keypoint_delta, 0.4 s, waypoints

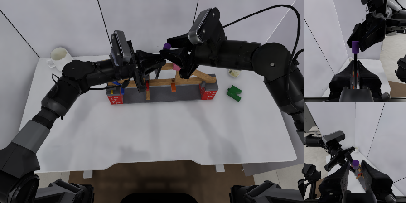R 34 364 323, -83 34 43, 46 -2 89, 31. L 14 417 328, 94 12 31, 30 14 -95, 8. Camera 834, -2 90 44, 100 2 0

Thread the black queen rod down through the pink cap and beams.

R500500500515500528486501472 L500500500498499508502501492
